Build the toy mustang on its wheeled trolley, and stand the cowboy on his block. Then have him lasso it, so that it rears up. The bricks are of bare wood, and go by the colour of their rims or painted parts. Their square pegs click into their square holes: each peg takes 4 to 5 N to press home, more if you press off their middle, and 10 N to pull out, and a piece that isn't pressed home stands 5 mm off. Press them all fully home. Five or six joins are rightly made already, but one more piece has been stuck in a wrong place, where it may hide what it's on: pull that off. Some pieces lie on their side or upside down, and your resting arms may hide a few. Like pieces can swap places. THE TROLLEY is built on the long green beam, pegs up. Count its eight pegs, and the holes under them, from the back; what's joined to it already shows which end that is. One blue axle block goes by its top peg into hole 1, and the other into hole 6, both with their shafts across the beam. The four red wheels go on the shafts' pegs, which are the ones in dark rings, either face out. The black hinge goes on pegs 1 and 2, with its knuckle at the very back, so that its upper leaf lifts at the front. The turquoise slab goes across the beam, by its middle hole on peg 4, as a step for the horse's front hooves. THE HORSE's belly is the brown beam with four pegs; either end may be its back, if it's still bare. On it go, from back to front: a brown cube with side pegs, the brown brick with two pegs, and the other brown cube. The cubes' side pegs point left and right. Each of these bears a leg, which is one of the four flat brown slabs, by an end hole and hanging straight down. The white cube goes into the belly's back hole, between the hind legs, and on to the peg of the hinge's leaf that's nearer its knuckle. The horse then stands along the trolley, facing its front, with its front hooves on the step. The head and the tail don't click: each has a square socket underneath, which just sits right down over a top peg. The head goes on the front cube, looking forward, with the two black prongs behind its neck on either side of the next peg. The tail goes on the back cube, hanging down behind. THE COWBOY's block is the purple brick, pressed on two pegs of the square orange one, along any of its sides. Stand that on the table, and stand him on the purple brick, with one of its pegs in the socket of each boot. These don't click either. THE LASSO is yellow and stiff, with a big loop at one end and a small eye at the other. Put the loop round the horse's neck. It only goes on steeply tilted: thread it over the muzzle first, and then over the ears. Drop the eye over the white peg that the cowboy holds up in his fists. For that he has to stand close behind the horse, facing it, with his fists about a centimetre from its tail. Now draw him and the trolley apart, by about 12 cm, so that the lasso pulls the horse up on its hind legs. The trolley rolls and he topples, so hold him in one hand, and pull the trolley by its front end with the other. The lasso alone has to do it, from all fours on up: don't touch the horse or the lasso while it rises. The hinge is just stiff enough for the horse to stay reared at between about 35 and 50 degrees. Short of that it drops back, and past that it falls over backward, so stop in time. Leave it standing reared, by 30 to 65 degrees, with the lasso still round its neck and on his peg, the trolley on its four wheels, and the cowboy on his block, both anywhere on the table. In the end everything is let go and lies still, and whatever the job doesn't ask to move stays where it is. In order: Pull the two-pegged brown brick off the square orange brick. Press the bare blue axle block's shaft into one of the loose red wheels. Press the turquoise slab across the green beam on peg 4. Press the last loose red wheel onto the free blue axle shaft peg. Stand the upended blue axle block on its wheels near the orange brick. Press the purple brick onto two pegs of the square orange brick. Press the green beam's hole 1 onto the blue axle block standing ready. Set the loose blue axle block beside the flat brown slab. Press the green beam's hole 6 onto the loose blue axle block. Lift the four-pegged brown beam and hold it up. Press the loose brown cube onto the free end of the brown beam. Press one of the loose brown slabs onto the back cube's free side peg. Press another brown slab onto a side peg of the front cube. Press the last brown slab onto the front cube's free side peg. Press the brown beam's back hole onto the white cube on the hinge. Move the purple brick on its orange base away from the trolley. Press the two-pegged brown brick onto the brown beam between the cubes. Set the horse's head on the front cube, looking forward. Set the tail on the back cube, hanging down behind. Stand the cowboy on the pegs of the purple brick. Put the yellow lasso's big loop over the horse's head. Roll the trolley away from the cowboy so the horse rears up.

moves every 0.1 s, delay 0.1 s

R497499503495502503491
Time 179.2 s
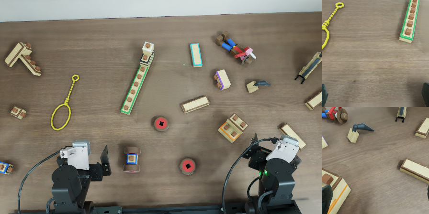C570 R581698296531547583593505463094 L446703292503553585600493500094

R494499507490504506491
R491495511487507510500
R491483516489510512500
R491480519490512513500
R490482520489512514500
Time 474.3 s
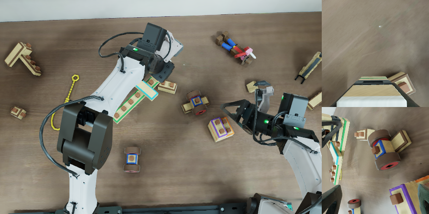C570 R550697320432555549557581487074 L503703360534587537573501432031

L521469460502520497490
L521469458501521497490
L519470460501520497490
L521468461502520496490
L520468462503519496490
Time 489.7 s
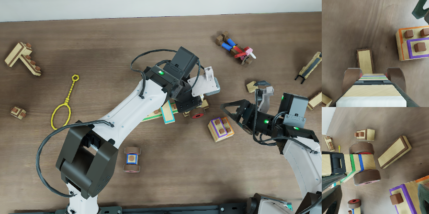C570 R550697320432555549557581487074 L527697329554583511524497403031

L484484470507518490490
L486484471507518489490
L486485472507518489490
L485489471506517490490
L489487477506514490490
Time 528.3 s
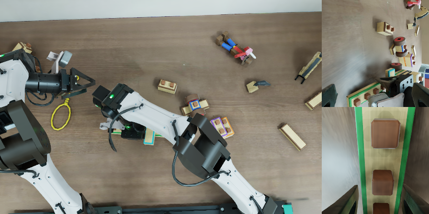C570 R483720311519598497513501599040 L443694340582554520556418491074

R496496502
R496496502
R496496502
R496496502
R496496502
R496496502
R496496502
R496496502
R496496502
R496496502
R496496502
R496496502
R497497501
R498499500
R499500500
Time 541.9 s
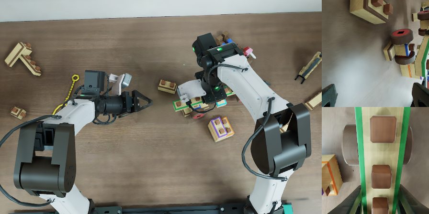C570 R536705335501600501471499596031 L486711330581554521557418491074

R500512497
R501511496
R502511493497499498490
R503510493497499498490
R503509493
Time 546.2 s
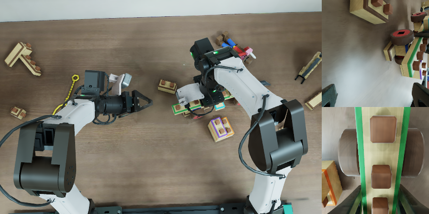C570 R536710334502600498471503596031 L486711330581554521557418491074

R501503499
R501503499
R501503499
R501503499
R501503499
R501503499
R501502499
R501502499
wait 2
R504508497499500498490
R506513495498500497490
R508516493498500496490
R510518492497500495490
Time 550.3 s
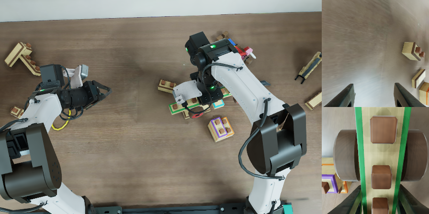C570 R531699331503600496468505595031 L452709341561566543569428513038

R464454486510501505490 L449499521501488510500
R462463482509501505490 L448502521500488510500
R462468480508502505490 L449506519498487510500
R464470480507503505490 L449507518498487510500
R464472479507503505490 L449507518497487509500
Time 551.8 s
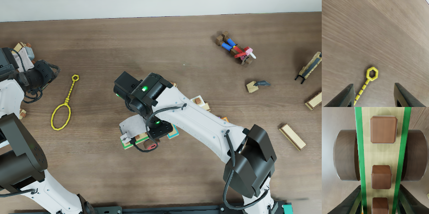C570 R495695305506600498458504591031 L407705358521575562575446539038

R478511496504503504490 L456508512497487506500
R479522494503503503490 L448507515497485507500
R486533489 L443507515497484508500
R492536491 L444508514497484508500
R496531495 L448509512496485507500
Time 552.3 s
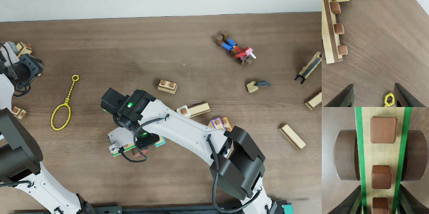C570 R486705302503600501458500591031 L393703363508576564573452548038

R498520497 L458510508496487506500
R498506498 L466515509496489504500
R498497500 L471518510497491503500
R499497500 L473521510497492503500
R500497501 L476521508497493503500
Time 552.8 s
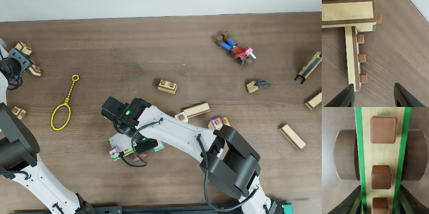C570 R485713301503600500459501591031 L383705367497577564570456556038

R500497501 L477517508497493503500
R500497501 L478513507498494503500
R500497501 L479512507498494503500
R500497501 L480514506498494502500
R500497501 L480515506498494502500
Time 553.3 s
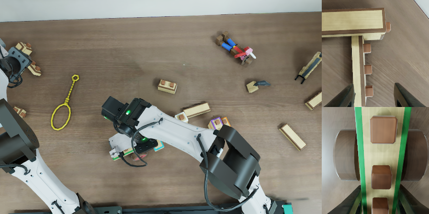C570 R485713301503600500459501591031 L380708370494577563569458558038

R500497501 L482515505498495502500
R500497501 L483513503498495502500
R500497501 L485511502498496502500
R500497501 L485510502499496502500
R500497501 L486510502499496502500
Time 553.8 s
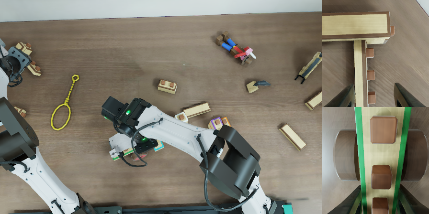C570 R485713301503600500459501591031 L379709371493577563569458559038

R500497501 L486510501498496501500
R500497501 L487512500497496501500
R500497501 L486512500497496501500
R500497501 L487512499497496501500
R500497501 L487512499497496501500
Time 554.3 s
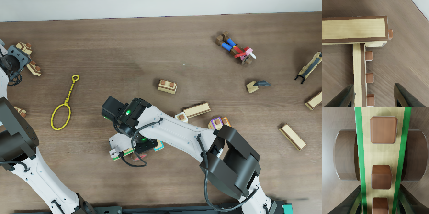C570 R485713301503600500459501591031 L378708372493577564569458559038

R500497501 L487513499497496501500
R500497501 L487512499497496501500
R500497501 L487512499497496501500
R500497501 L487513499497496501500
R500497501 L487513499497496501500
R500497501 L487513499497496501500
R500497501 L487512499497496501500
R501497501 L487512499497496501500
R501497501 L489511498498496501500
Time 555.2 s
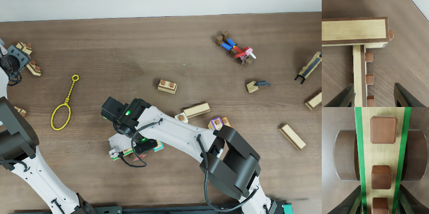C570 R485713301503600501460501591031 L378709372492577563569458559038

R501497501 L490508498498497501500
R501497501 L490507498498497501500
R501497501 L490507499499497500500
R500497501 L491507499499497500500
R500497501 L491507499499497500500
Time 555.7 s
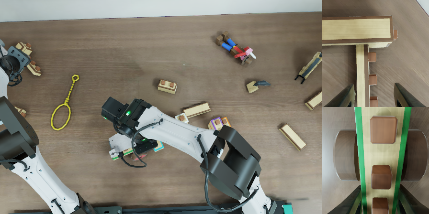C570 R485713300503600501460500592031 L377710372492578563568459560038

R500497501 L491507499498497501500
R500498501 L491507499498497501500
R500498501500499500514 L490512504
R500497501500499500512 L490518508
R500497501500499500510 L491521510
R499497499 L492522510
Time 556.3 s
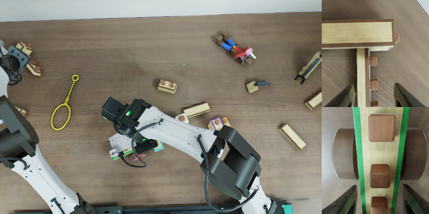C570 R486713301503600502461500592042 L376712373491578562568459561038

R498485499 L491514507
R498474498 L492507505
R495469500 L494504504
R489465504502499505500 L494504504
R489466504502499506500 L494504503
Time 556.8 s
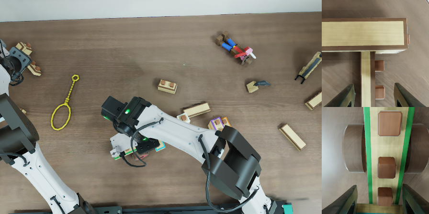C570 R488710300507600500461503592042 L375715374491578562567459562038

R489467503502499506500 L494504503
R489469502501498506500 L494505503
R490473502501498506500 L494505503
R490475502501498506500 L494505503
R491475501501498505500 L494505503
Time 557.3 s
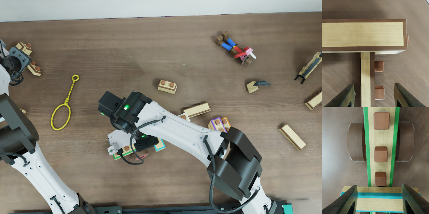C570 R487704301507600501461502592042 L375715374491578562567459562038

R491475501501498505500 L494505503
R491475501501498505500 L495505503
R491479501501498505500 L495506502
R491482501501498506500 L496506501
R492485500501498505500 L496505501
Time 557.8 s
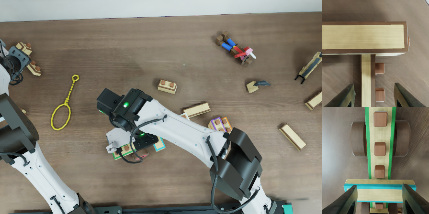C570 R487700301507600501461502592042 L375715375491578562567459562038

R492485500501498505500 L497505501
R492485500501498505500 L497505501
R492485500501498505500 L497505501
R492485500500498505500 L497505501
R492485500500498505500 L497504501
R493487500501498504500 L498502501
R495489499500498504500
R495489499500498503500 L499499501
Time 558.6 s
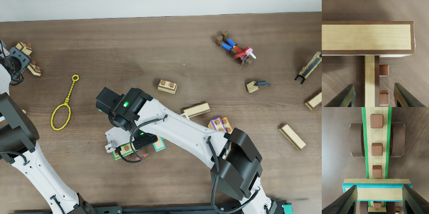C570 R486699301505600502461500592042 L374716375490579561567460563038

R495489499500498503500
R495490499500498503500
R494490499500498504500
R495490499500498504500
R495490499500498503500
R495491499500498503500
R495491499500498503500
R495491499500498503500
R495491499500498503500
R495491499500498503500
R495491499500498503500
R495492499500498503500
R496494499
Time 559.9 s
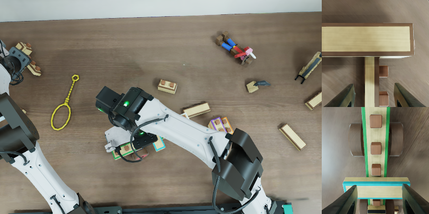C570 R486697301504600502461500592042 L374716375489578561567460563038

R497497498
R497499498
R498499497
R498499497 L500504504
R498499498 L500508507
R498499498 L500511508
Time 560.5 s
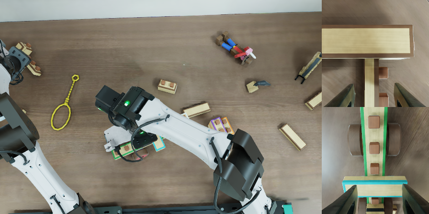C570 R485697302503600503461499592042 L373717376489578561567460563038

R498499498 L502511507
R498499498 L503506506
R498499498 L502503506
R498499498 L502503506
R498499498 L502505506
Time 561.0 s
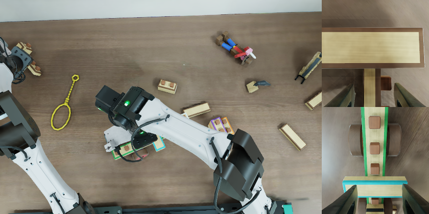C570 R485696301503600502460499592042 L373720378489578561567460563038

R498499498 L502508506
L503506504
L503503502
L502500501
L502499502
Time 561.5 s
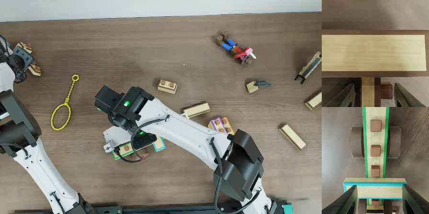C570 R485696301502600502460499592042 L373722380489579561566460563038

L502499501
L502500501
L502501501
L502500501
L502500501
L503501500
L503501500
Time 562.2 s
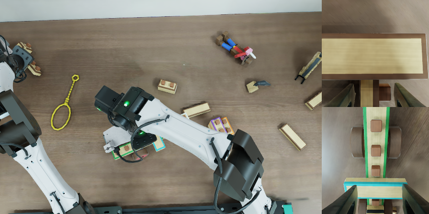C570 R485696301502600502460499592042 L373722380489578561567460563038

L503502500
L503501500
L503501500
L503501500
L503501500
L503501500
L503501500
L502501499
hold
hold
L500501498
L500501498
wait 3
L500501499500500499462
L500501499500500499462
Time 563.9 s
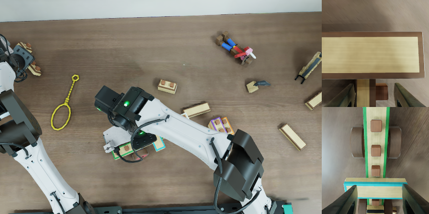C570 R485696301502600502460499592042 L374722380489578561567460563032

L500501499500500500474
L500501498500500500474
L500502498500500500474
L500501498
L500502498
L500502498
L500501498
L500502498
L500502498
L500502498
L500502498
L500501498
L500502498
L500502498
L500502498
L500501498
L500502498
L500502498
L500502498
L500502498
L500502498
R498497502501506505511 L503487497501500499490
R495495504501512510511 L506472496502499498490
R497495503500512509505 L506471496
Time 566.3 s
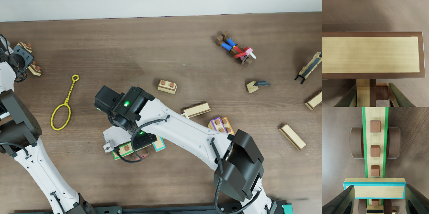C570 R484695301500600503461497592050 L374722380489578561567460563026

R501498501499514509500 L508457497503499497490
R500502502498516510500 L509443500505499498490
R503504502497515507500 L507443503507499499490
R504503502497515507500 L517443501509498496490
R502503502497515508500 L530449494508498490490
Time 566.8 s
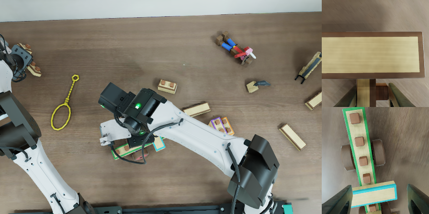C570 R481691302485599507476489596052 L376717377491581559563459566026

R502503502497515509500 L539456489506497486490
R502502503497516509500 L543461487505497484490
R502502503497516509500 L544465485505496483490
R502503503497516509500 L544467484504496482490
R502504503497516509500 L544467484504495482490
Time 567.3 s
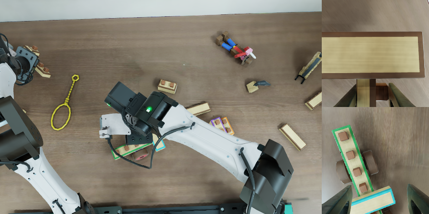C570 R478689304472595512493485599052 L389710369501581558551449570026

R503504503497517509500 L544467484504495481490
R503504503497517509500 L544468483504495481490
R503504504497517509500 L544469483504495481490
R503505504497516509500 L545471483504495481490
R504505504497516509500 L544471484504495481490
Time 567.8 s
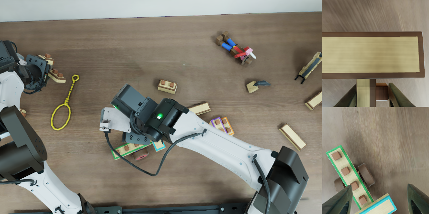C570 R476686305459589520512484598052 L405707360514581557532442575026

R504506504496516509500 L545471483503495481490
R503505505497517509500 L544471482503495480490
R503506505497517508500 L544472482503495481490
R504506505497517508500 L544471483503495480490
R505506507498517508500 L545470482503494480490
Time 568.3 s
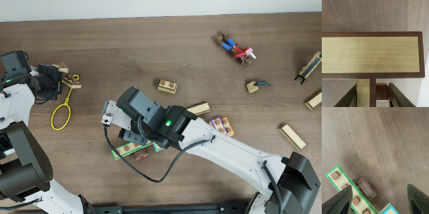C570 R474683307449582527531488594052 L421704351526578557513439578026

R505506506498517508500 L544469483503494480490
R504506506498517508500 L544469482503494480490
R503507505498517508500 L544470482503495480490
R503507505498517508500 L543472480502495480490
R504507505498517508500 L544473480501495479490
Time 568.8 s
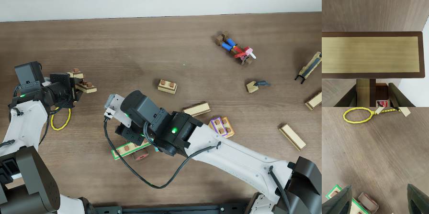C570 R472680309443573537548494588052 L436699343536571561494437577026

R504507505499518508500 L544473479501495479490
R505507506499517508500 L543474479500495479490
R506509505498513504500 L530478485500497484490
R506508506498516506500 L517483493500498489490
R503505507500519510500 L508487498501499493490
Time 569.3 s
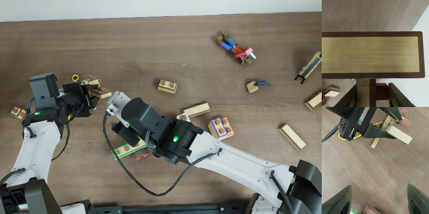C570 R471678310440565546561501579052 L450694336545563563476440577026

R502504508500522513500 L507488498502501495490
R505505509499523513500 L507487498503502496490
R506505511498524514500 L507487499503502497490
R506505511498525514500 L507487499503502497490
R505510513498521510500 L507487499503503498490
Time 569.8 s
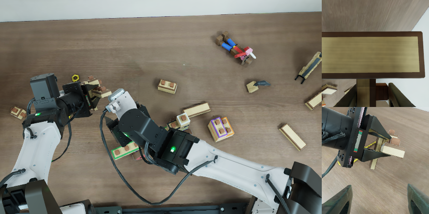C570 R467673312439550562576516563052 L450694336545563563472442577026

R504516515498517506500 L506487499504503498490
R504523516498513502500 L506487499504503498490
R502528514498511500500 L507487499504503498490
R500527513498509499500 L507487499504503498490
R500524512498508499500 L507487499503503498490
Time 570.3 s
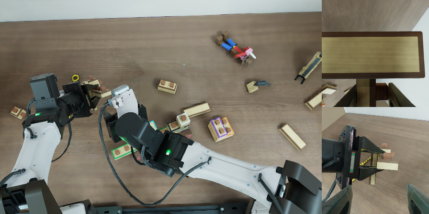C570 R466672316442544569581523554052 L450694336545563563472442577026

R499522512498508499500 L506487498503503498490
R499518513499507500500 L506487499503503498490
R499514511500506500500 L507487499503503498490
R500510510500505500500 L506487499503503498490
R501510509500505500500 L506487499503503498490
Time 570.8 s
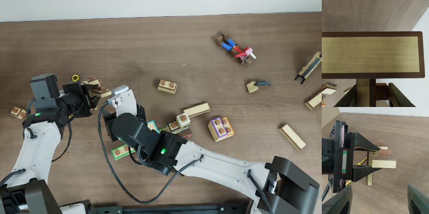C570 R465676317445545570583524550052 L450694336545563563472442577026

R501510509500505500500 L507487499503503498490
R501510508500505499500 L507487499504503498490
R501511508500504499500 L506487499503503498490
R501511508500504499500 L507487499503503498490
R501511508500504499500 L506487499503503498490
